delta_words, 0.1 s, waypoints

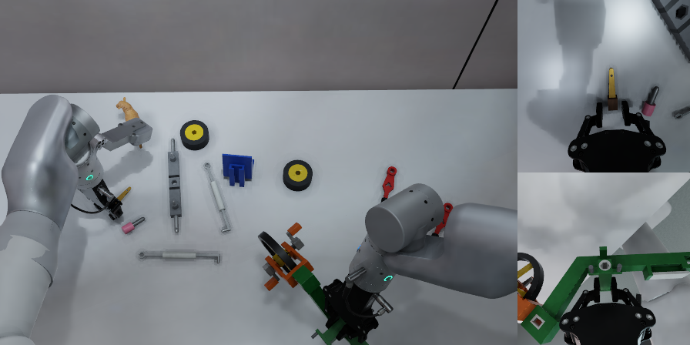R 120 912 192, -21 93 -31, 62 -12 -78, 16. L -282 1032 434, 1 100 -1, 81 -2 -59, 29. Camera 1052, 0 90 44, 100 0 0

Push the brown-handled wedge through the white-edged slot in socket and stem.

R right 0 tipaway 0 close 16 L right 3 down 5 cw 1 close 29
